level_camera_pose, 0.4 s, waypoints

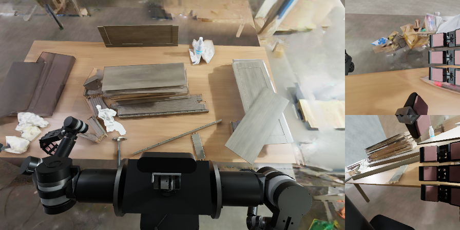R 462 1208 153, 0 -32 95, -2 95 32, 32, tips -23 92 161, -33 121 150, -38 144 128, -35 163 103. L -807 1261 352, -29 88 37, 64 -12 76, 56, tips -22 -98 158, -23 -155 168, -29 -177 144, -29 -194 115. Camera 1370, 0 90 43, 100 0 0
R615802288500468595498595532032t500500500i500500500m500500500r500500500 L298815338471588537564488576056t500500500i500500500m500500500r500500500

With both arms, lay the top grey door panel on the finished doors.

R598800301500467595497594533031t500500501m500499500 L271818338449583524554509584056m501499500r501499500
